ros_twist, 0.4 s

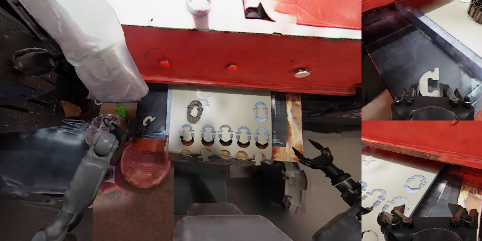R 305 -445 157, 77 32 -55, 39 -92 1, 89. L 445 323 30, 47 -42 -77, -67 -75 0, 45. Camera 311 128 886, 16 0 -99, -1 -100 0

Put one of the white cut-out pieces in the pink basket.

right_twist: {linear: {x: 0.000, y: 0.000, z: 0.000}, angular: {x: 0.00, y: 0.00, z: 0.00}}
right_gripper: {position: 0.089}
left_twist: {linear: {x: -0.003, y: 0.000, z: 0.026}, angular: {x: 0.00, y: 0.00, z: 0.00}}
left_gripper: {position: 0.043}
